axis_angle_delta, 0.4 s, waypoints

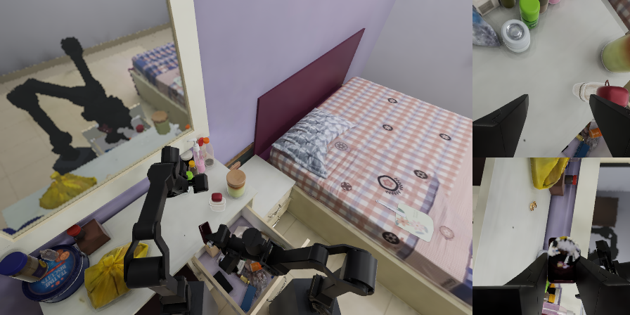R 177 134 122, 34 91 -24, 3 25 97, 20. L 351 221 159, 34 -15 -93, 6 -98 18, 59. Camera -97 46 885, 64 -1 -77, -2 -100 0

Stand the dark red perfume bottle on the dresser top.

right position: 0.8 0.8 -0.4; rotation: 0.06 0.94 -0.34 9.5; gripper: 1.4
left position: 12.3 4.3 -5.9; rotation: 0.54 -0.82 -0.20 19.1; gripper: 5.8
